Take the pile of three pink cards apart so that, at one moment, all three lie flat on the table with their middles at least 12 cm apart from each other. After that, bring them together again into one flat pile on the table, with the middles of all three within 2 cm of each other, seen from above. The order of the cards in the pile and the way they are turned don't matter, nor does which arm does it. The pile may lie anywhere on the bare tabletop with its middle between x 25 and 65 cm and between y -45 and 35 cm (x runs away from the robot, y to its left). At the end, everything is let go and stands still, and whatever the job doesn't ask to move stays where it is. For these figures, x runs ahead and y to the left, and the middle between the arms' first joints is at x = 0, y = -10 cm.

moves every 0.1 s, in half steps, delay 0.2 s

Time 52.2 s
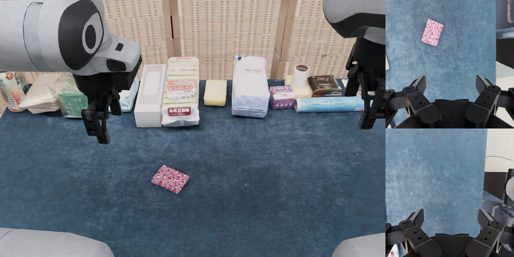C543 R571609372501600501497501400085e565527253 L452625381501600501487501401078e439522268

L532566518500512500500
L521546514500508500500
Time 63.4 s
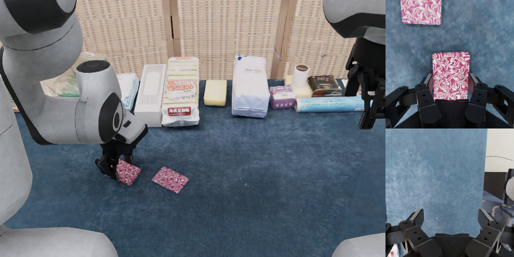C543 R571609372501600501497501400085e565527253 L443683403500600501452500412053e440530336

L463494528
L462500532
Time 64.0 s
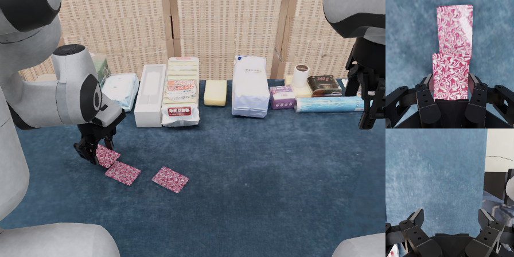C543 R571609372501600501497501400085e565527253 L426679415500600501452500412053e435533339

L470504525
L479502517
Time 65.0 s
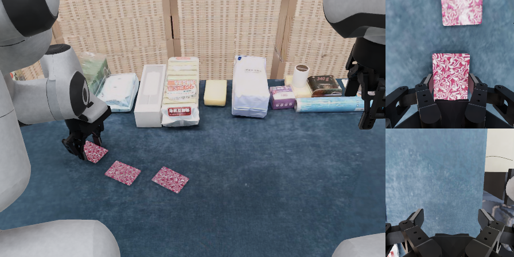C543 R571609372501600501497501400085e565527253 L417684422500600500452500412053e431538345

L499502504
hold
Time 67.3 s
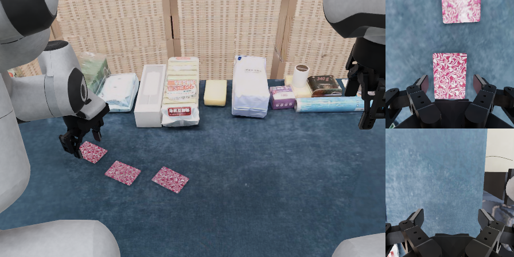C543 R571609372501600501497501400085e565527253 L416683422500600500452500412070e431537344

L498514502
L500512502
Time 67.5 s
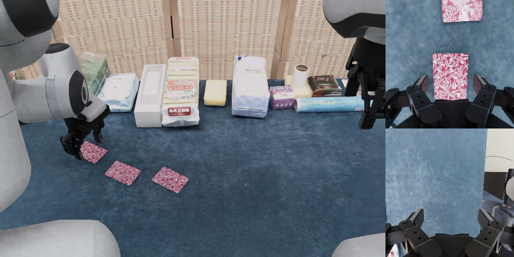C543 R571609372501600501497501400085e565527253 L416684423500600500451500413070e431538346

L500508502
hold
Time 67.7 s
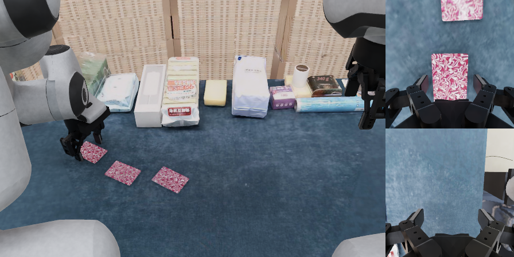C543 R571609372501600501497501400085e565527253 L416686423500600500451500413070e431539346

hold
hold
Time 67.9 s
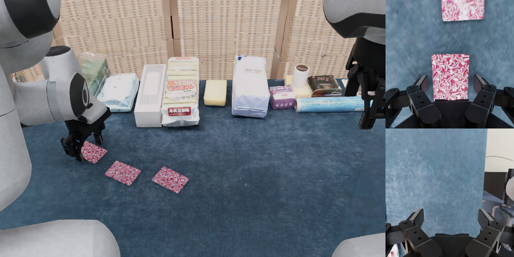C543 R571609372501600501497501400085e565527253 L416686423500600500451500413070e431539347

L500502502502502500474
L500502500500500500474
L500500500500500500478
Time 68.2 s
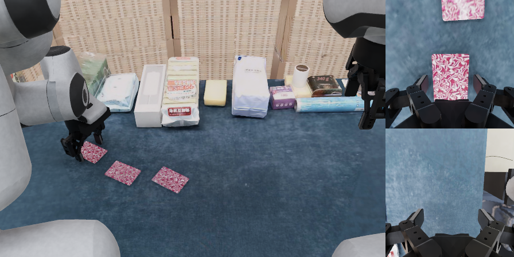C543 R571609372501600501497501400085e565527253 L416686423500600500451500413068e431539347

L500500500500500500487
L500502498500500500491
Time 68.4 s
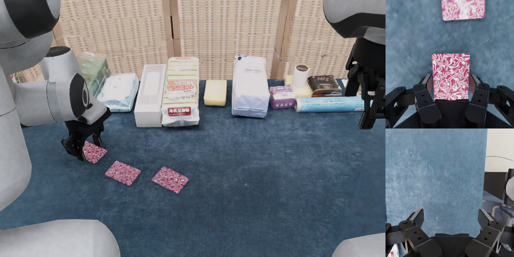C543 R571609372501600501497501400085e565527253 L416686423500600500451500413055e430539347

L500502498500500500491
L502490498500500500491
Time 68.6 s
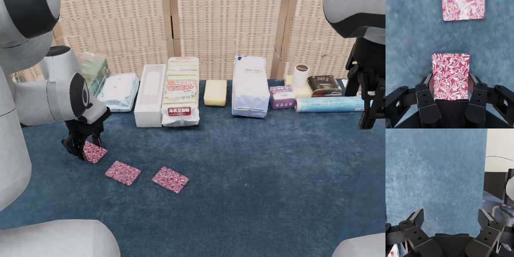C543 R571609372501600501497501400085e565527253 L416686423500600500451500413053e431539347

L503480495
L525468481
L546462468
L545474470
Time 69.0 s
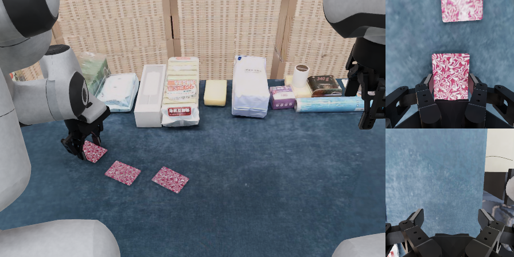C543 R571609372501600501497501400085e565527253 L417684422500600500451500413053e431538345

L541486471
L542496467
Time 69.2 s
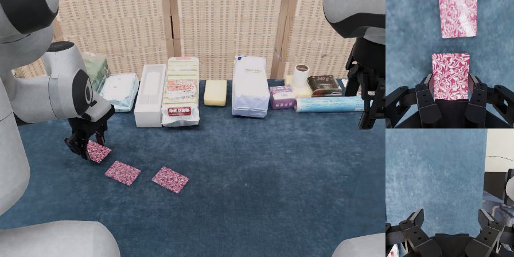C543 R571609372501600501497501400085e565527253 L422680418500600500451500413053e433535341

L558496457
L559494461
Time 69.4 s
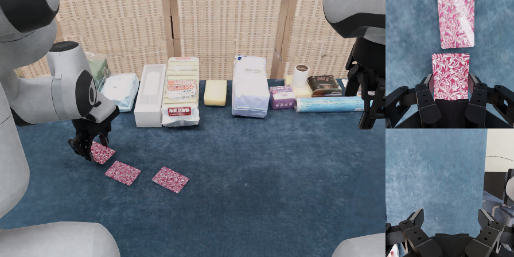C543 R571609372501600501497501400085e565527253 L427680414500600500451500413053e435532338

L546500466
L537504474
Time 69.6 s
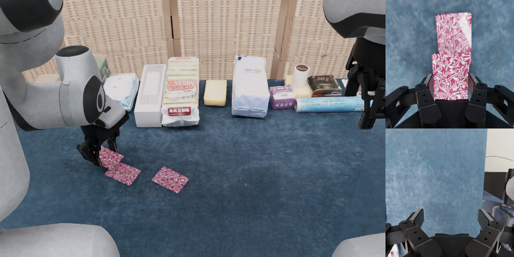C543 R571609372501600501497501400085e565527253 L432680411500600500451500413053e437531337

L530502479
L521498485
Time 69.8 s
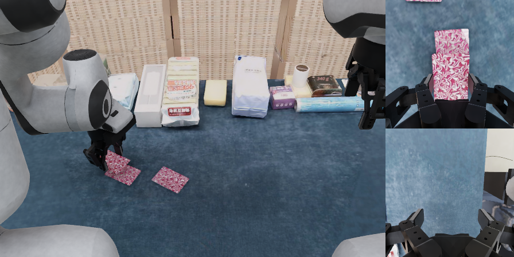C543 R571609372501600501497501400085e565527253 L438681406500600500451500413053e439530335

L514504489
L511510494
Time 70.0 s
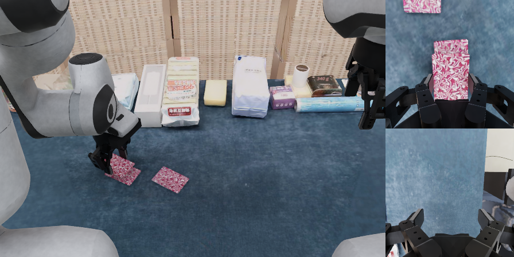C543 R571609372501600501497501400085e565527253 L440681405500600500451500413053e440530335

L511512496
L510510498
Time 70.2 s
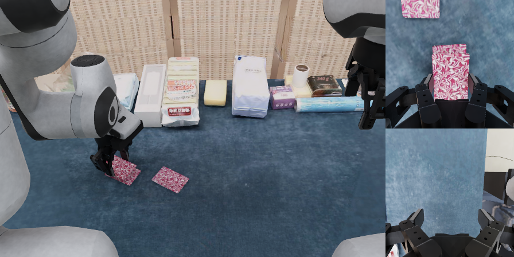C543 R571609372501600501497501400085e565527253 L441682404500600500451500413053e440530335

L510508498
L508508498
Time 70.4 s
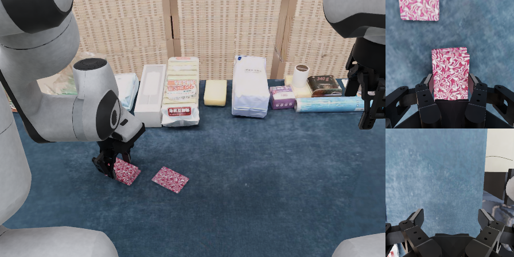C543 R571609372501600501497501400085e565527253 L442683403500600500451500413053e440530336

L509510496
L506506499
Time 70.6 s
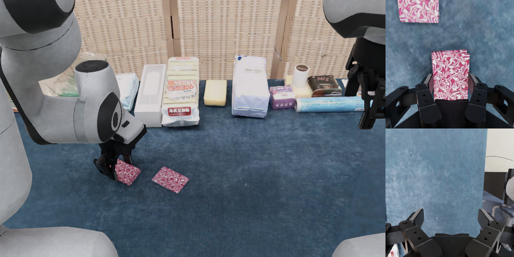C543 R571609372501600501497501400085e565527253 L442684403500600500451500413053e441531336

hold
hold
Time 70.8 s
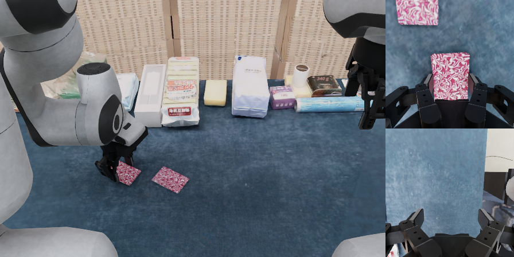C543 R571609372501600501497501400085e565527253 L443685402500600500451500413053e441531337

hold
hold
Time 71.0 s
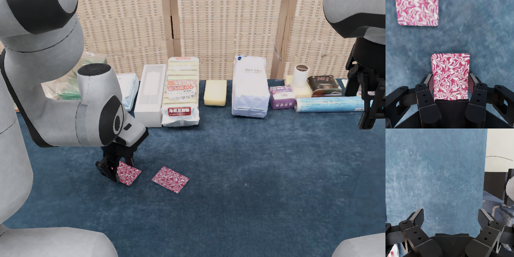C543 R571609372501600501497501400085e565527253 L443685402500600500451500413053e441531337

L500498502500500500514
L500498500500502500514
L500504500500500500514
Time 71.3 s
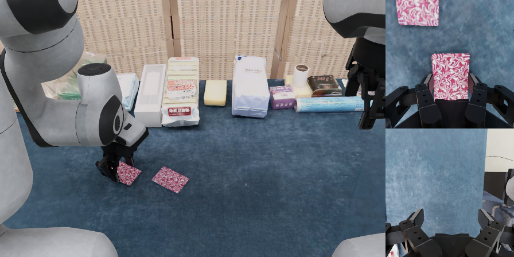C543 R571609372501600501497501400085e565527253 L443685402500600500451500413053e441531337

L500508500500500500506
L500506500
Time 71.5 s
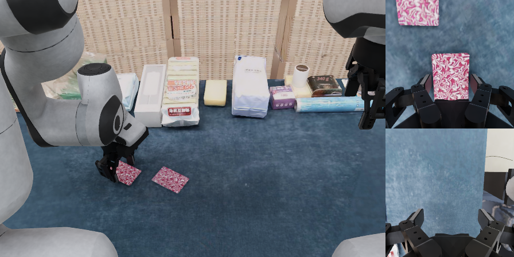C543 R571609372501600501497501400085e565527253 L443685402500600500450500413064e441531337

hold
hold
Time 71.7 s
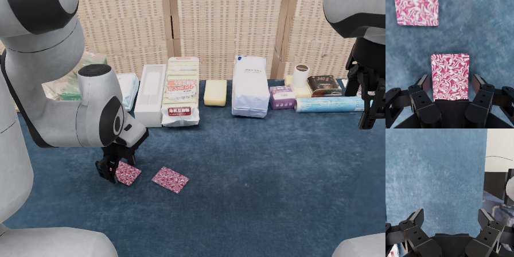C543 R571609372501600501497501400085e565527253 L443686402500600500451500413067e441532338

hold
hold
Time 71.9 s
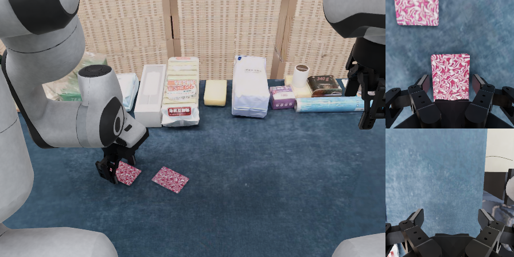C543 R571609372501600501497501400085e565527253 L443686402500600500451500413067e441532338

L500500500500500500477
L500500500500500500477
L500500500500500500480
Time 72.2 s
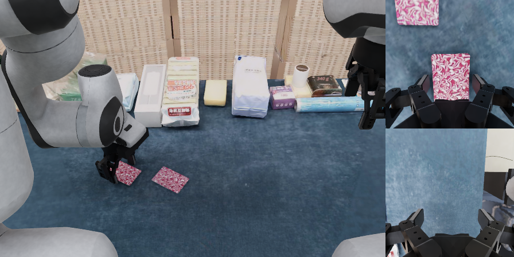C543 R571609372501600501497501400085e565527253 L443686403500600500450500413065e441532338

L500500498500500500489
L500502498500500500490
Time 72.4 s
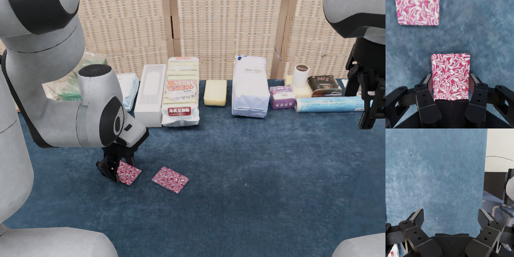C543 R571609372501600501497501400085e565527253 L443686403500600501450500413054e441532338

L500502498500500500490
L502490498500500500490
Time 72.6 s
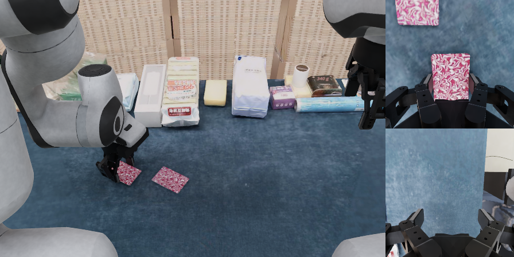C543 R571609372501600501497501400085e565527253 L443686402500600501450500413054e441531338

L504480497
L529466494
L557464490
L553476491
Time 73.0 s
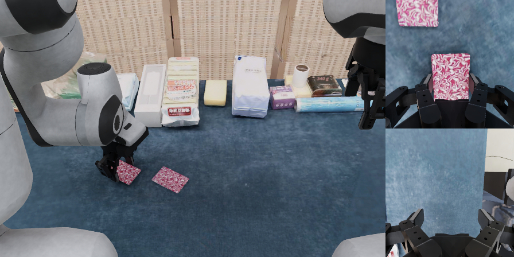C543 R571609372501600501497501400085e565527253 L445683402500600501450500413054e442530335

L549490492
L551496491
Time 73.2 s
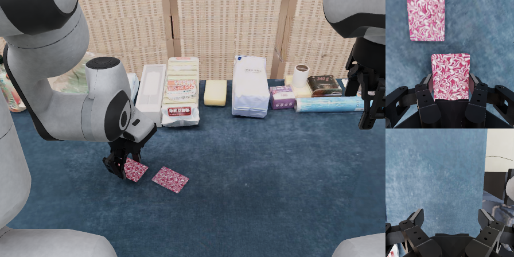C543 R571609372501600501497501400085e565527253 L451680401500600501450500413054e443528332

L573496487
L573498487
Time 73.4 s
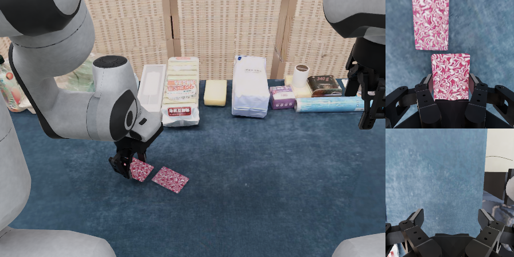C543 R571609372501600501497501400085e565527253 L455680400500600500450500413054e445528331

L553502489
L543504493
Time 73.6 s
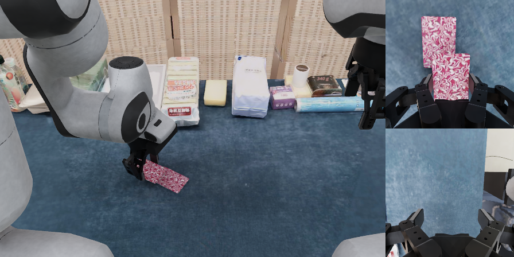C543 R571609372501600501497501400085e565527253 L465679398500600500450500413054e448528331

L538504496
L529504500
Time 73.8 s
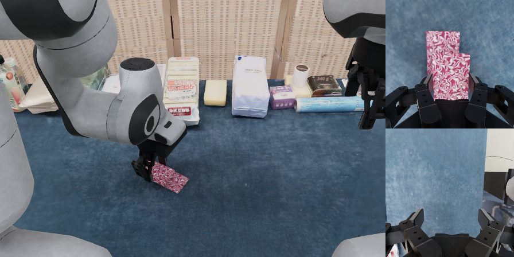C543 R571609372501600501497501400085e565527253 L469680397500600500450500413054e449528331

L518510500
L515514501
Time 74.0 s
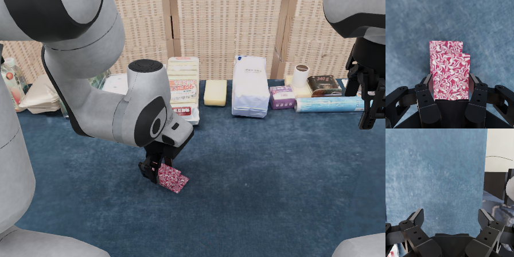C543 R571609372501600501497501400085e565527253 L473680396500600500450500413054e450528331

L513514501
L511510504
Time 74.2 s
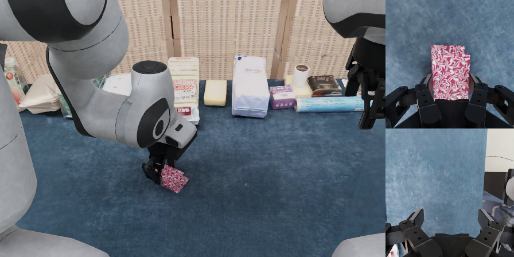C543 R571609372501600501497501400085e565527253 L474681396500600500450500413054e451529332

L509508502
L509510502
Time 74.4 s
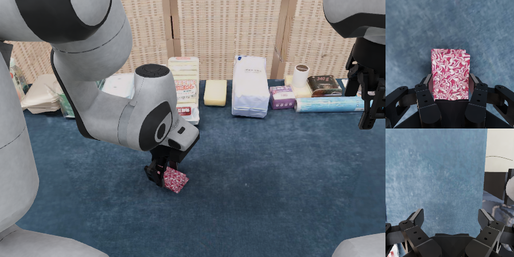C543 R571609372501600501497501400085e565527253 L475683396500600500450500413054e452530333

L511512502
L509508504
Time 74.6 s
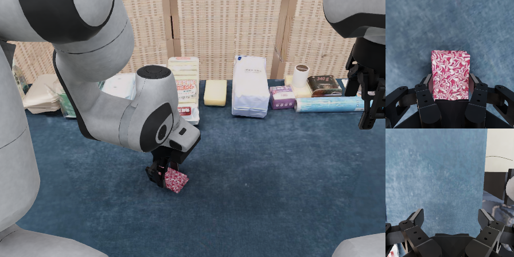C543 R571609372501600501497501400085e565527253 L476684395500600500450500413054e452530334

L503502504
L501498504
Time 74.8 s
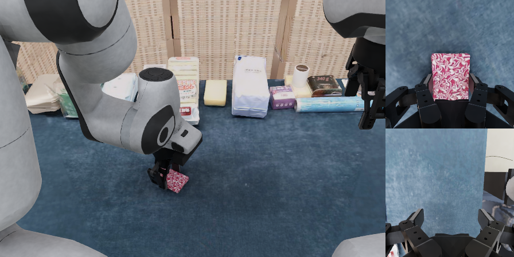C543 R571609372501600501497501400085e565527253 L477685395500600500450500413054e453531335

hold
hold
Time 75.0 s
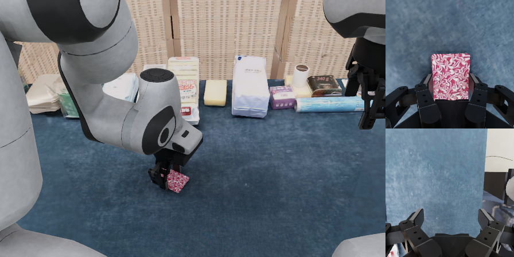C543 R571609372501600501497501400085e565527253 L477685396500600500450500413054e453531335

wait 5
L500500500500500500531
L500500500500500500531
L500480500500500500530
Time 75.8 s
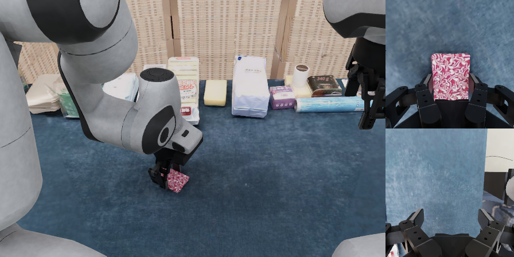C543 R571609372501600501497501400085e565527253 L477685396500600501450500413055e453531335

L500460500500500500521
L500430498498500500512
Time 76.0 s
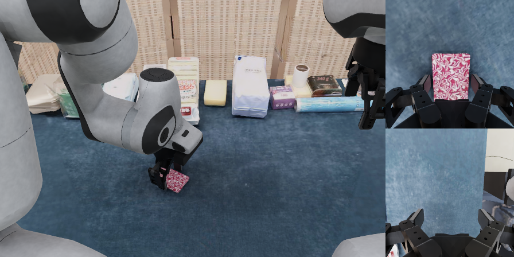C543 R571609372501600501497501400085e565527253 L477685396500600501450500413068e453530334

L499418496
L499412496
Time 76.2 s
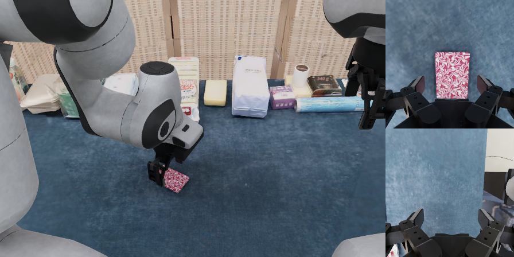C543 R571609372501600501497501400085e565527253 L477677396499600501450500413085e451527328

L499414496
L497454496
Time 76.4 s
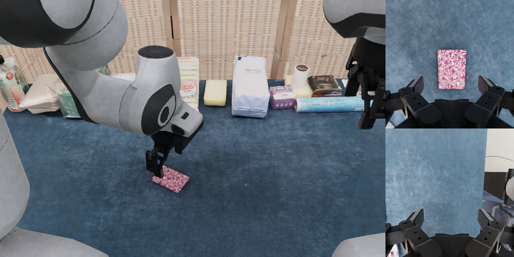C543 R571609372501600501497501400085e565527253 L477667396499600501450500413085e449524320

L499490496
L500514498
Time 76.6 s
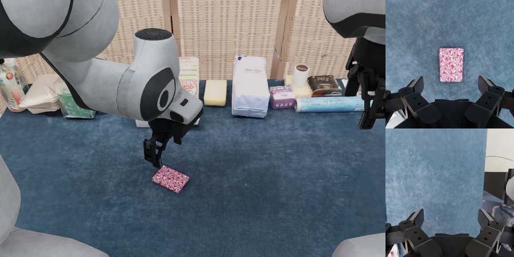C543 R571609372501600501497501400085e565527253 L477660396499600501450500413085e448522315

L500506502
hold
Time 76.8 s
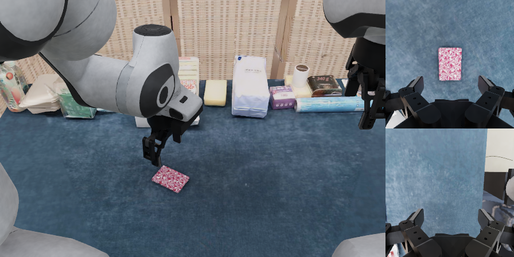C543 R571609372501600501497501400085e565527253 L477662396499600500450500413085e448522315

hold
hold
